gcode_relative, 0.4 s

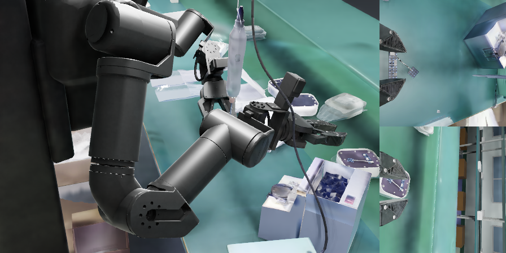R 477 -338 155, 93 -20 -30, -21 -98 0, 34. L 328 -90 66, -25 -65 -72, -93 37 0, 45. Camera -357 -933 754, 48 71 -51, 83 -56 0

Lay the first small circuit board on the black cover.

T1 G91 G1 X0.0 Y0.0 Z0.0 A0.0 B0.0 C0.0 S33.6
T2 G91 G1 X52.2 Y12.9 Z5.7 A0.5 B-0.1 C10.6 S31.8
